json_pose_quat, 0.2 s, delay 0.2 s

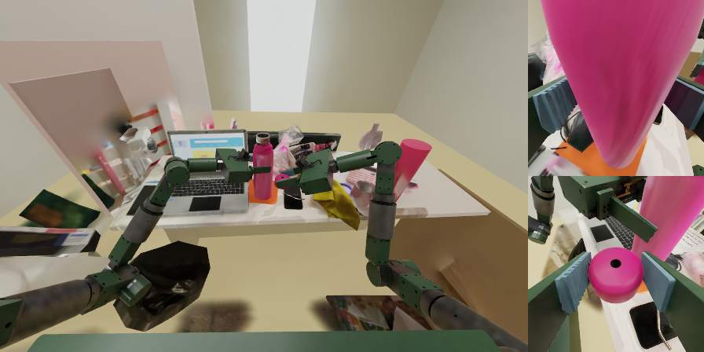R 577 -65 163, 29 82 -50, 94 -34 -1, 49. L 675 1 157, 42 -87 -25, -90 -43 0, 74. Base. Head 0 38. Camera 129 2 515, 80 -1 -60, -1 -100 1
{"right": {"position": [0.577, -0.065, 0.163], "rotation": [0.291, -0.709, -0.498, -0.407], "gripper": 0.049}, "left": {"position": [0.675, 0.001, 0.157], "rotation": [0.327, 0.670, -0.420, 0.518], "gripper": 0.074}, "base": [0.000, 0.000, 0.000], "head": [0.000, 0.664]}

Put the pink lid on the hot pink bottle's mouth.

{"right": {"position": [0.600, -0.051, 0.250], "rotation": [0.291, -0.707, -0.498, -0.408], "gripper": 0.008}, "left": {"position": [0.674, 0.001, 0.157], "gripper": 0.033}, "head": [0.000, 0.662]}
